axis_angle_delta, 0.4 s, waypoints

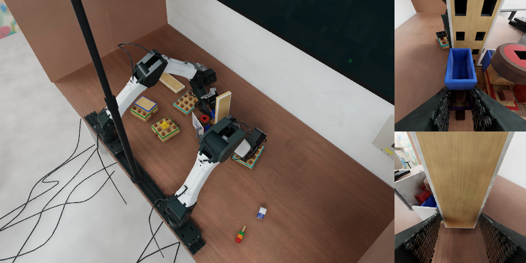R 405 -61 60, 12 96 -24, 99 -13 1, 63. L 434 29 51, -13 -86 -49, -99 15 0, 31. Camera -168 -549 1070, 38 44 -81, 76 -65 0

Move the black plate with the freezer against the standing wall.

right position: -0.1 -0.4 0.4; rotation: -0.98 -0.09 0.18 0.4; gripper: 8.3
left position: -0.7 0.8 -2.8; rotation: 0.93 0.37 0.00 5.1; gripper: 0.0
